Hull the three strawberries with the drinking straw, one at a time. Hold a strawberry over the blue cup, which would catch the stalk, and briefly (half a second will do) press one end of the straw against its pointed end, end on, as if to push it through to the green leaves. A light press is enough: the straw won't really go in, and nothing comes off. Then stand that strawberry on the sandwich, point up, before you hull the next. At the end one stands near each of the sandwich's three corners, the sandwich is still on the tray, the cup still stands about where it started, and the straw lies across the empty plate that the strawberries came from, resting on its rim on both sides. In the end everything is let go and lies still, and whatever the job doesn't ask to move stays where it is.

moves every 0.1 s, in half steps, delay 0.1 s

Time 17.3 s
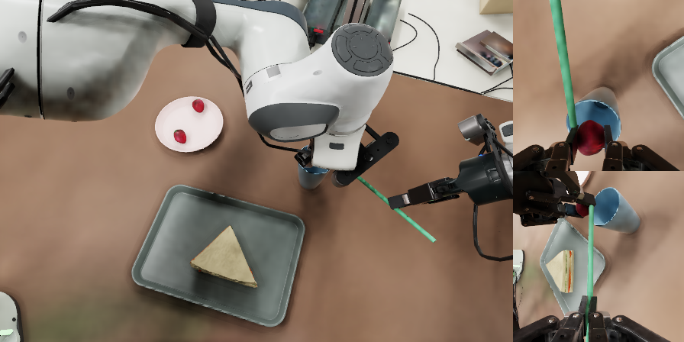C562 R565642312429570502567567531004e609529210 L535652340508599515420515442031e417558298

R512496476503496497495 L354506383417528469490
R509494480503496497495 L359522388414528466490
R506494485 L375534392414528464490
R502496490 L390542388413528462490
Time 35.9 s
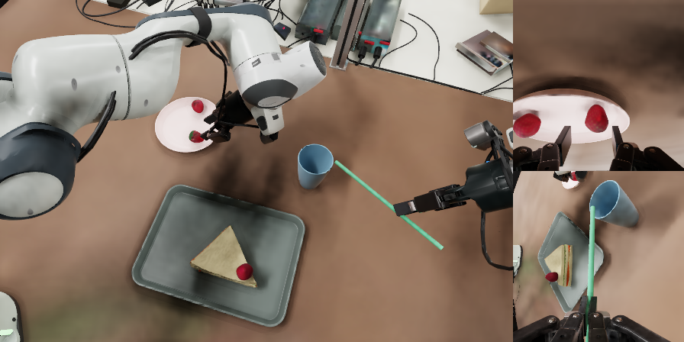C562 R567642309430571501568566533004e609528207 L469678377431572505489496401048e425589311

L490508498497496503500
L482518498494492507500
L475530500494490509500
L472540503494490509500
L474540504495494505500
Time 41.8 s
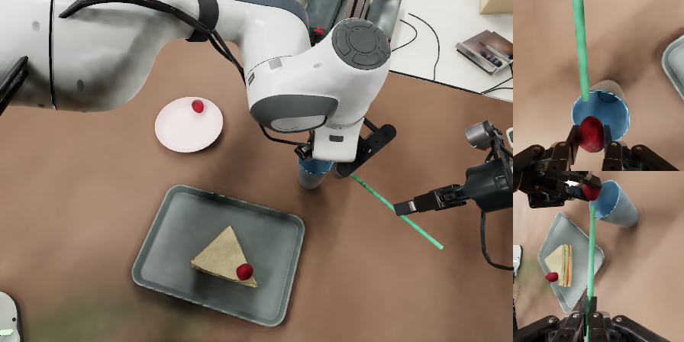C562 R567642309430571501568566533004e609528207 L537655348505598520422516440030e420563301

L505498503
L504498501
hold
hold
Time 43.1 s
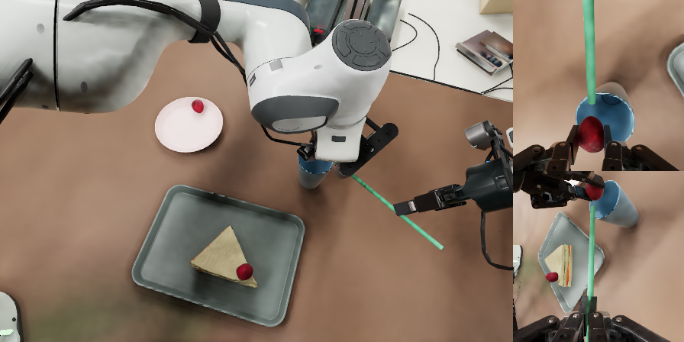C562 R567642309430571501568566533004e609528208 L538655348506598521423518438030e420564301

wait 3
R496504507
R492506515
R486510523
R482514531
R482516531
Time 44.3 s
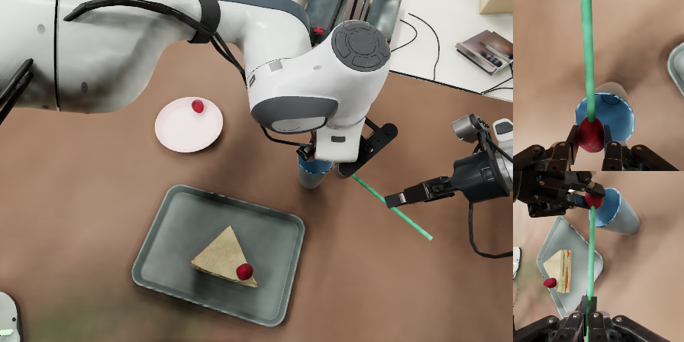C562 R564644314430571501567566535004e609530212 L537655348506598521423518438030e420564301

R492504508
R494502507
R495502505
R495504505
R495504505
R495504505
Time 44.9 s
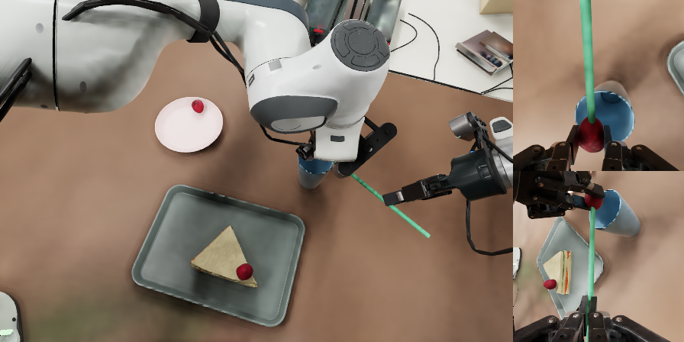C562 R563644314430571501567566534004e609531213 L537655348506598521423518438030e420564301

R497504505
R499504506 L503498497
R501504504 L505496497
R501502504 L505496495
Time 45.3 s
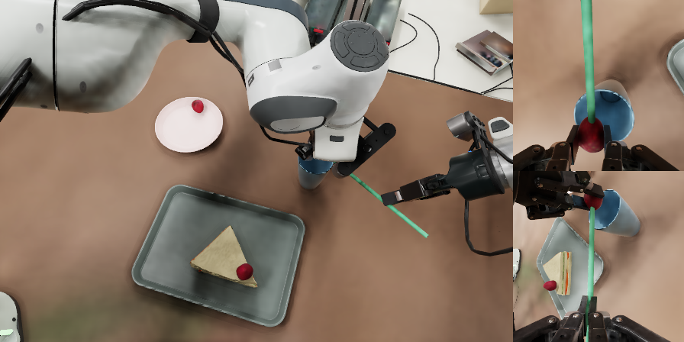C562 R563644315430571501567566533004e608531213 L537655349505597522423518438030e420563301

L505496495
L505496495
L505498495
L505498495
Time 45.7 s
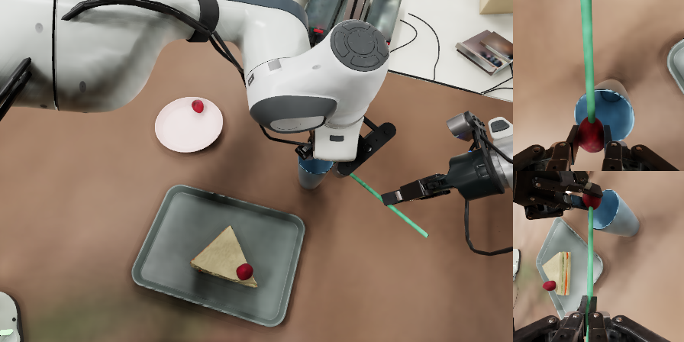C562 R563644315430571501568566533004e608531213 L537655349505597522423518438030e420563301

L505498495
R509498488 L505498495
R519494474 L505498495
R525492465 L505498495
R530490456 L503500495
R528486455 L492496500
R523484456 L480494505
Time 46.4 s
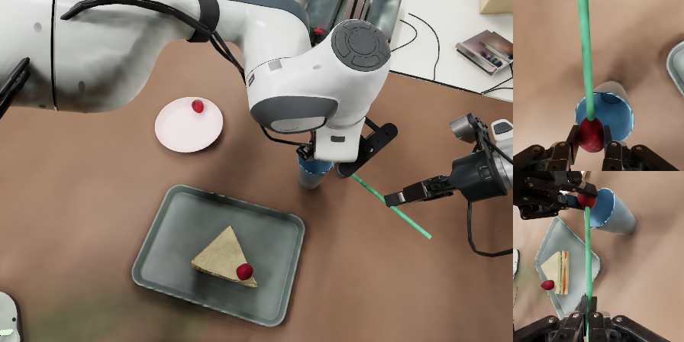C562 R565645314430572501568566532004e609531213 L537654348506597521423518439030e420563301

R518482461 L445490496490502498490
R514480462 L412490488483504496490
R510480461 L368496460458510487490
R510480461 L332500437439516480490
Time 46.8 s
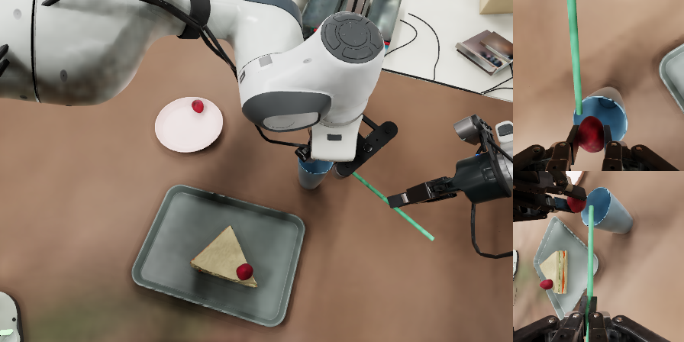C562 R566645314430572502569566531004e609531212 L535651343512599512423517439030e412557303

R510480461 L316508419421522472490
R509482463 L311518409414524466490
R510484469 L322528404408526462490
R506488477 L342534398407526460490
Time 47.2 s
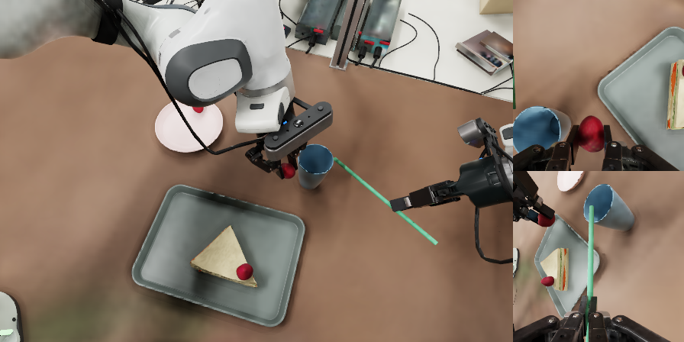C562 R567644311430572502568566532004e609529210 L511650328526590465416503445030e390547312

R503492488 L363536389404524457490
L382534378396524453490
R497504503 L400536374398522454490
R497506505 L410538374403518453490
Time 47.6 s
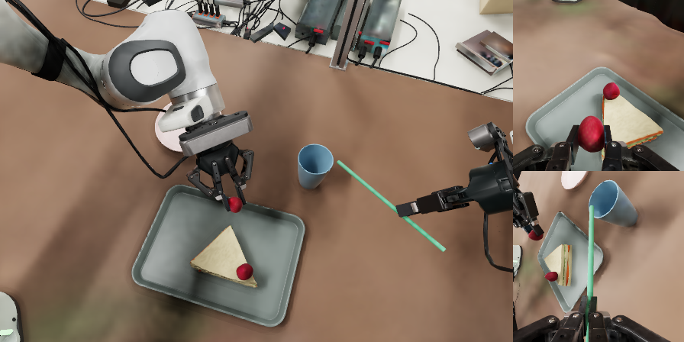C562 R568642308430571502568566533004e609528207 L487656310530560426409494459030e371554325

R497506505 L430542392425510462490
R499506506 L443544407448502470490
R500506506 L464548437468498482490
R500506506 L474552463484498490490
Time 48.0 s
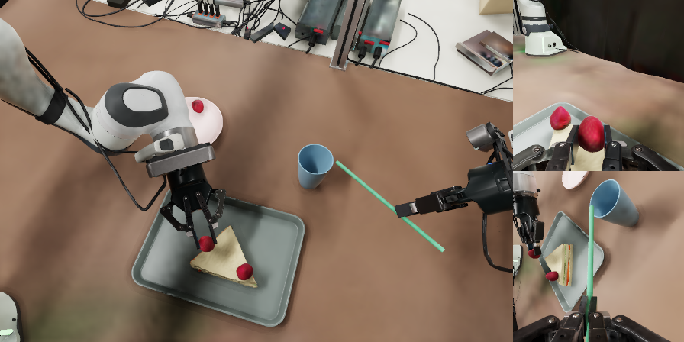C562 R567642308430571502567566533004e609528207 L476664294531529410406495466030e362570336

R500506506 L489548487493496494490
R500506506 L495542497499496496490
R500506506 L498532501
R500504508 L498524500
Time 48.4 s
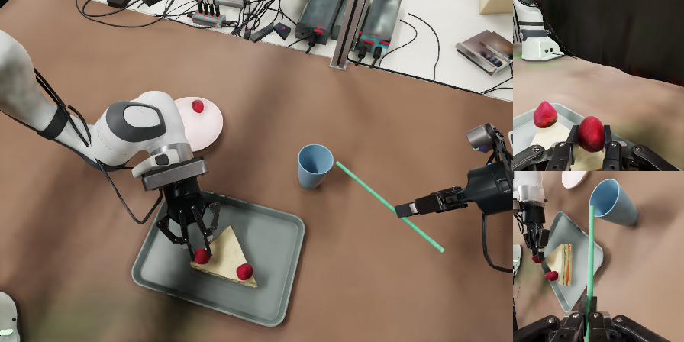C562 R567643308430571502567566533004e609528207 L475669293532527409406496465030e361575339

R500502508 L498518501
R500500506 L498518501
L498516501
L498516501
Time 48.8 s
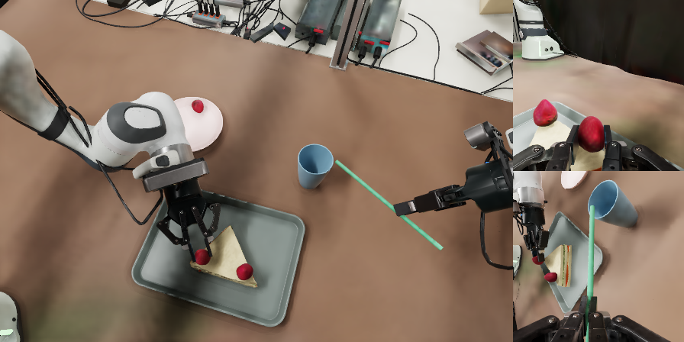C562 R567643309430571502567566533004e609529208 L475670293532527409406496465030e361575339

L498514501
L500510500
L500504498
hold
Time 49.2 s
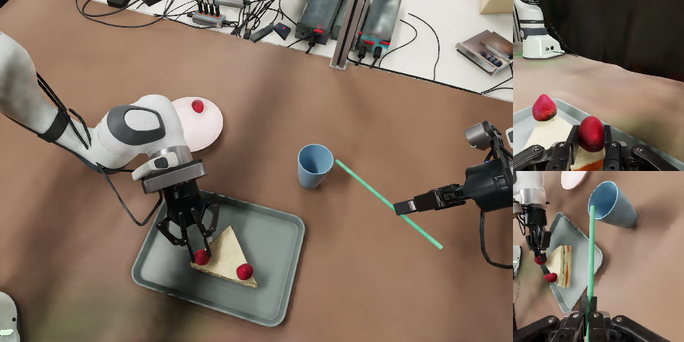C562 R567643309430571502567566533004e609529208 L475672293533527410406497465030e361576339

hold
L500498502
L499496504
L499496504
L499496504
L499496504
L500496502
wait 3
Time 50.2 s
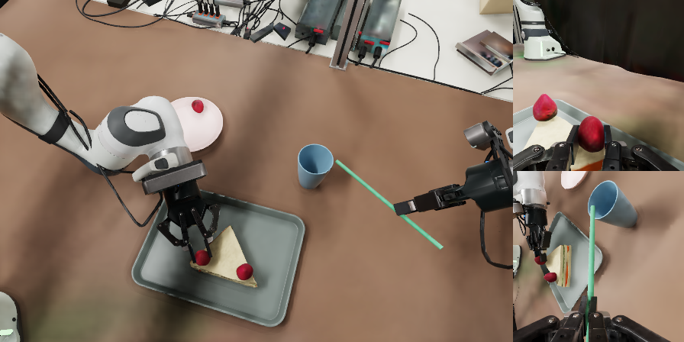C562 R567643309430571501568566533004e609529208 L475672293534526410407497464030e360577339

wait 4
L496504501
L493508502
L493510502
L493512502
L494512500
L494512500
L496512501
L496512501
L496510499500502500519
L498506500498502500519
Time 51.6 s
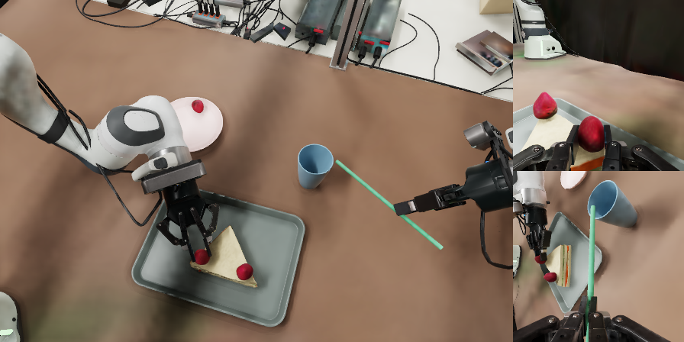C562 R567643309430571501568566533004e609529208 L474672293534527410407497464030e360577339

L500504498498502500519
L503502497499502498514
L504500499
L504500499
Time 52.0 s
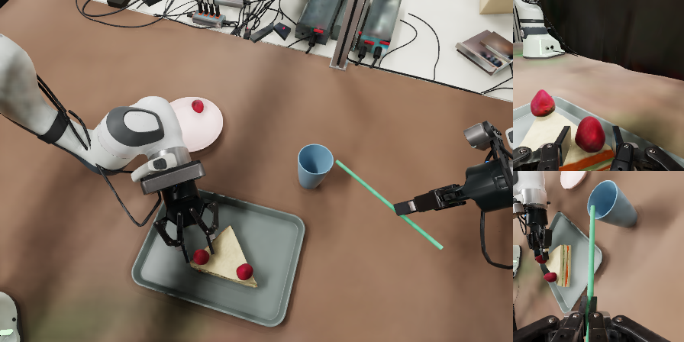C562 R567643309430571501568566533004e609529208 L474673293533526410407497465048e360577339

L504500501
hold
hold
hold
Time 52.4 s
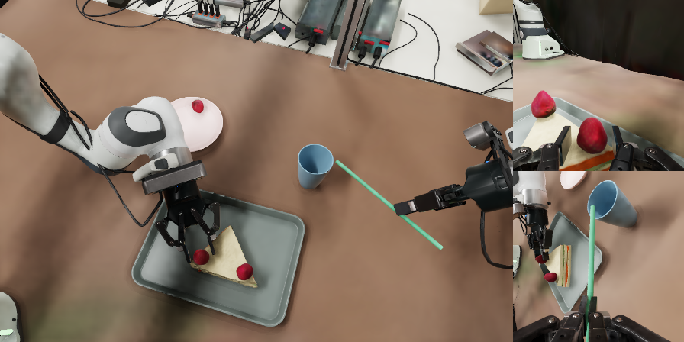C562 R567643309430571501568566533004e609529208 L474673293533526409406498465048e361578340

hold
hold
L496492507
L494484515
L485468542
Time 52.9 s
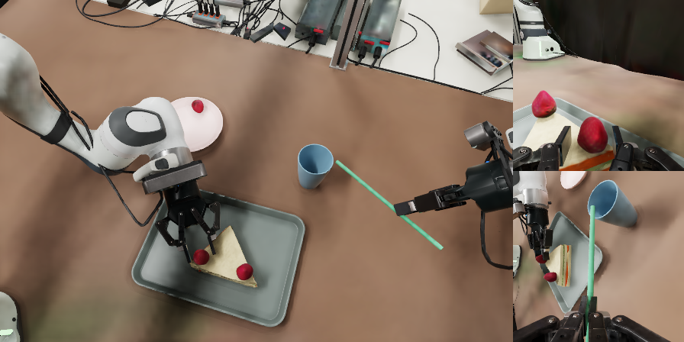C562 R567643309430571501568566533004e609529208 L474673293533525409406498465048e360578340

L478452564
L471446606519498507500
L465448638538496514500
L463456664566494525500
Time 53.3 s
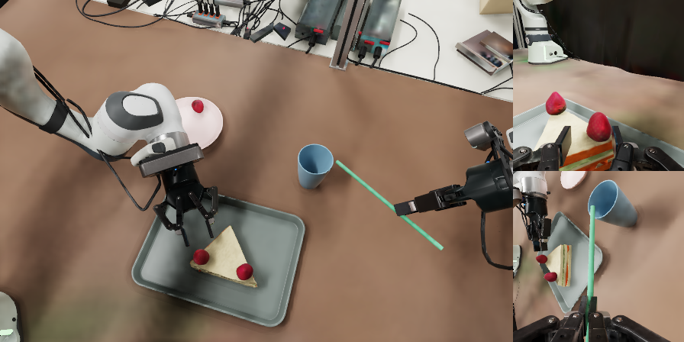C562 R567643309430571501568566533004e609529208 L473668306535528411407501464048e358574338

L462460676589494533500
L464470675606494539500
L467476671615492541500
L467486663617490542500
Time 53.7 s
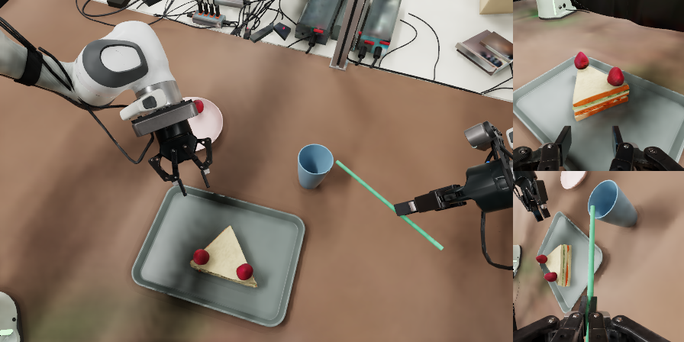C562 R567643309430571501568566533004e609529208 L469665335532567433408506462048e360557328

L465494654617490542500
L460504657616488540500
L460504665614488537500
L465504673610488532500
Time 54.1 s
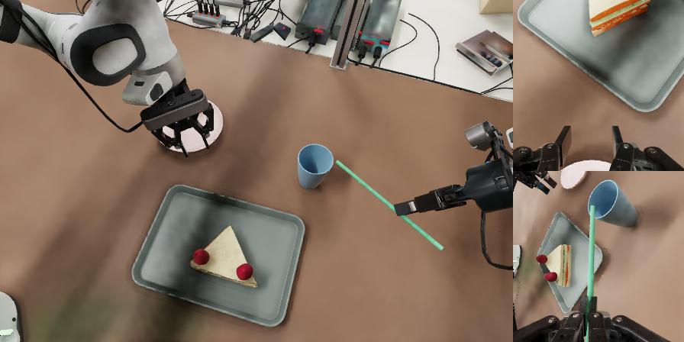C562 R567643309430571501568566533004e609529208 L467667357518596478408509463048e369542315

L471502672601488525500
L484494622569492513500
L491500609549494508500
L495506618542494504500
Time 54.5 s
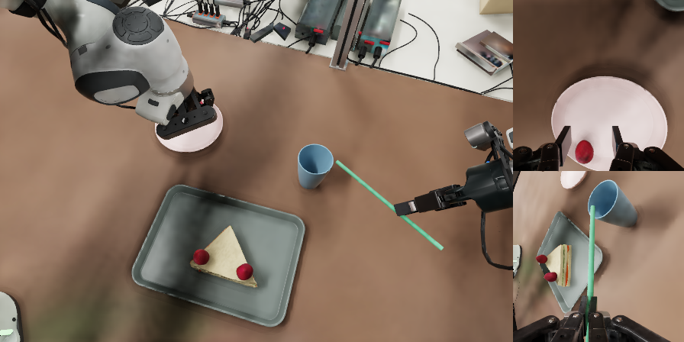C562 R567643309430571501568566533004e609529208 L462670382502596529407512466048e382540309

L499518617531494502500
L509536603516494496500
L517540572506496493500
L518534552502498492500
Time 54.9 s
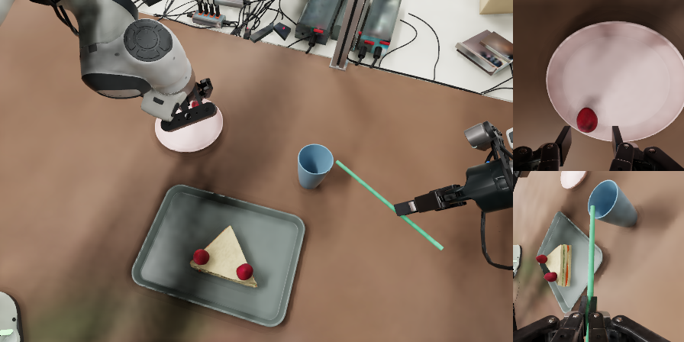C562 R567643309430571501568566533004e609529208 L459674396498592540407513466048e386544312

L519518532502498492500
L518500517504498493500
L517488513504498493500
L514482510503498495500
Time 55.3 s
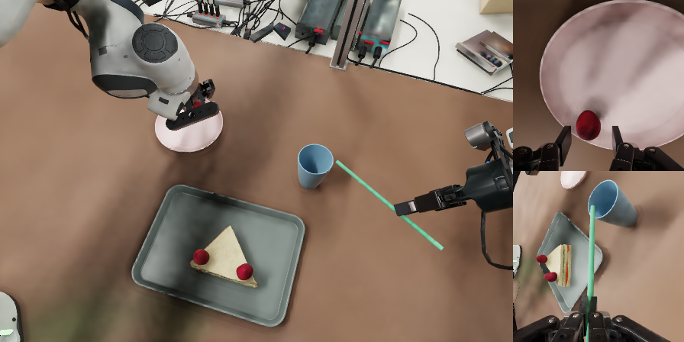C562 R567643309430571501568566533004e609529208 L460679399499592539407513466048e387548316

L514482510503498495500
L513484507503498495500
L509486504503498495500
L505490503
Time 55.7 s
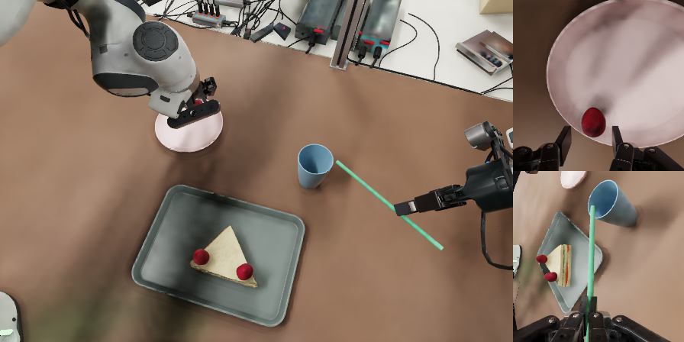C562 R567643309430571501568566533004e609529208 L461678400501592540407515466048e387548316

L500492500
L496494499
L496494499
L496494499
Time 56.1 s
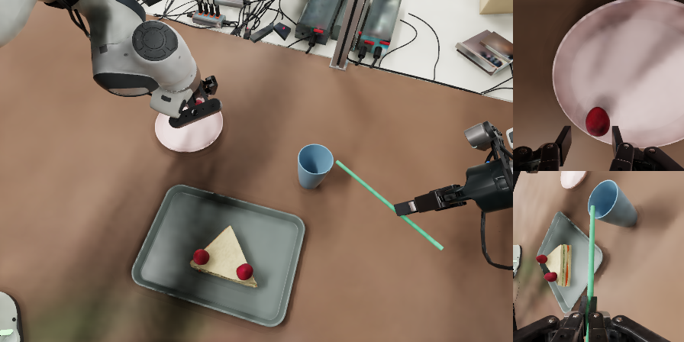C562 R567643309430571501568566533004e609529208 L462677400501592540408516466048e387548316

L496494499
L497496497
L497496497
L495500495
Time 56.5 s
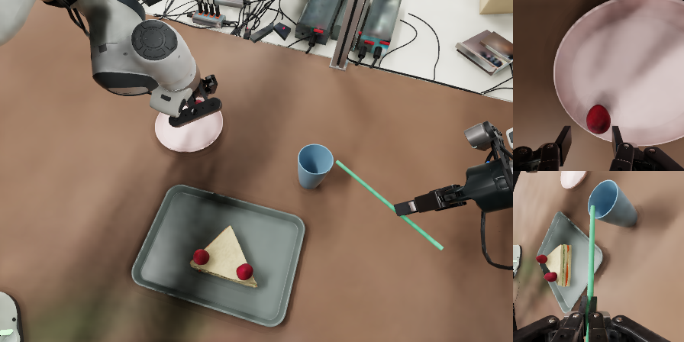C562 R567643309430571501568566533004e609529208 L462677401501591541408517466048e387548316

L495500495
L495502495
L495502495
L497500497
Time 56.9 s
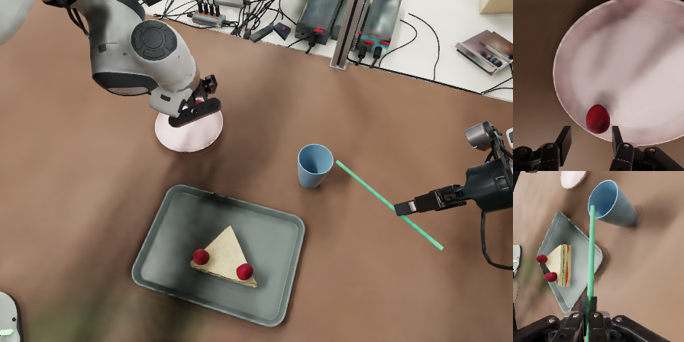C562 R567643309430571501568566533004e609529208 L462677400501591541407516466048e387548316

hold
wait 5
L500512502
L499524506
L498534510
